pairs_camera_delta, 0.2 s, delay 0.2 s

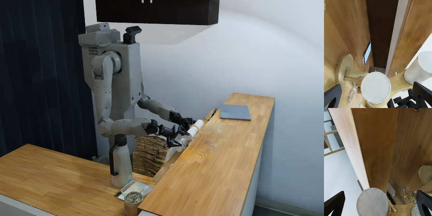R 130 187 1694, 89 39 22, -45 73 51, 89. L 204 160 2007, 48 43 -76, 15 -90 -41, 89. Base. Head 0 40. Camera 960, 0 -94 -34

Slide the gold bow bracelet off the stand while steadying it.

R: position x=+7 y=+3 z=+11 rotation rx=-0.2 ry=-0.1 rz=+0.8 | L: position x=-1 y=+6 z=-4 rotation rx=+0.4 ry=-0.2 rz=+0.2 grip=-14 | base forward=+0 left=+0 turn_left=+0.0
